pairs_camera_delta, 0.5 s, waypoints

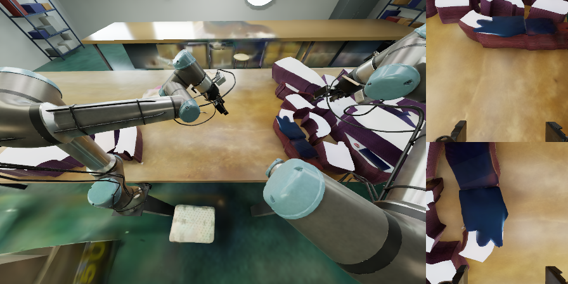R 518 -200 571, -1 15 99, -100 3 -1, 85. L 67 -184 656, 58 38 72, 16 81 -56, 88. Camera 777, -1 -57 -82

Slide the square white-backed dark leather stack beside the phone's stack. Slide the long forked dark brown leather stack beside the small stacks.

done
